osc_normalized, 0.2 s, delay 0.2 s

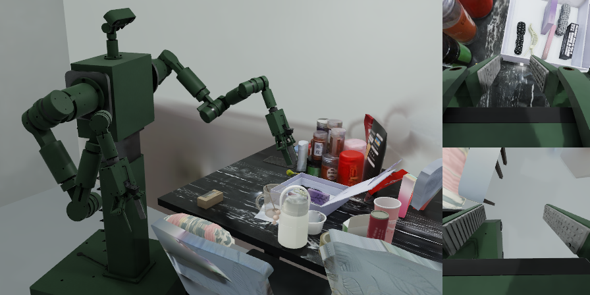R 320 -441 101, 31 -1 -95, -2 -100 0, 85. L 668 237 118, 42 -13 -90, -20 -98 5, 49. Camera 1033 -1614 854, -32 88 -34, 94 34 0

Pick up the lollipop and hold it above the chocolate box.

[0.000, 0.000, 0.000, 0.000, 0.000, 0.000, -1.00, -0.037, 0.094, -0.050, 0.013, 0.008, 0.009, -0.18]
